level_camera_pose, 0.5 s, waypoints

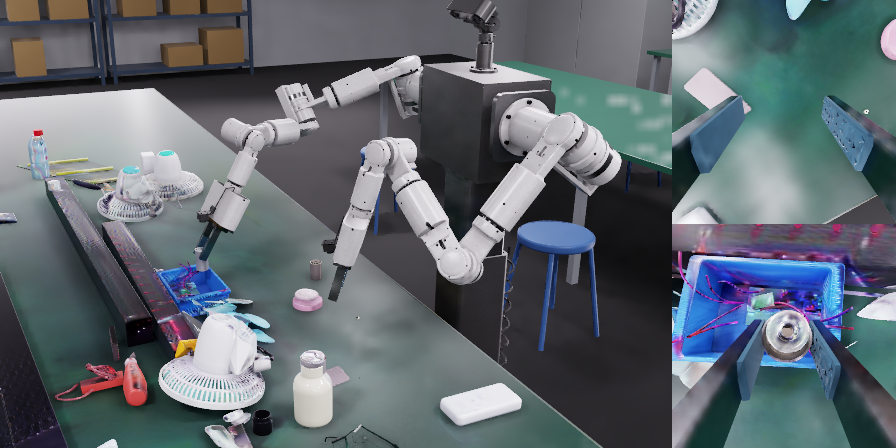R -345 767 1886, -44 86 -25, -49 0 87, 32. L 2 723 1573, -26 96 5, 18 0 98, 63. Camera 880, 0 34 94, 100 0 0
R414692721456586475451500587032 L500681643474596505518500598063

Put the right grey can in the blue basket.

R413695721455586475451500587020
